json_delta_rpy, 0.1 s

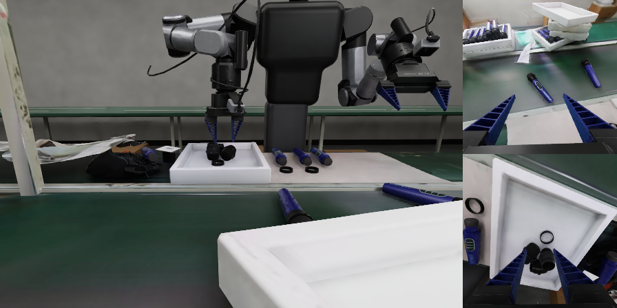R 298 -275 103, 1 0 -100, 38 -93 0, 57. L 438 228 219, 79 -10 -60, -12 -99 1, 103. Camera 1073 -229 262, -97 -3 -26, -3 100 0

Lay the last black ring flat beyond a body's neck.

{"right": {"position": {"x": -0.4, "y": -3.6, "z": -1.5}}}
